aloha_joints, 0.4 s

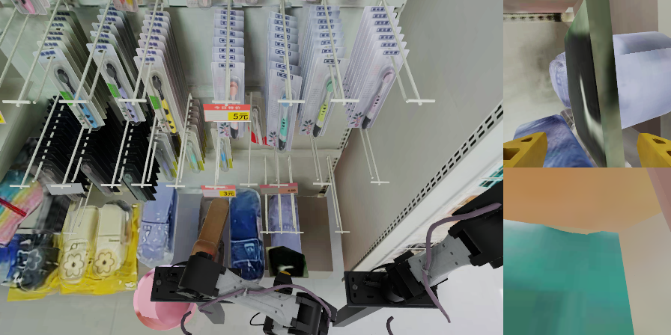R joints -65 91 95 -59 -48 -48, 272 -511 813, 85 -3 -53, -1 -100 3, 94. L joints -105 203 86 25 -66 -1, 97 -4 127, 89 -23 -41, -39 12 -91, 60. Camera -175 89 1372, 50 2 -87, 3 -100 -1
[-1.837, 3.543, 1.507, 0.428, -1.147, -0.019, 0.64, -1.131, 1.583, 1.664, -1.029, -0.843, -0.841, 1.00]

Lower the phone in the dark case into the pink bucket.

[-1.837, 3.552, 1.525, 0.424, -1.134, -0.020, 0.64, -1.131, 1.583, 1.664, -1.029, -0.843, -0.841, 1.00]
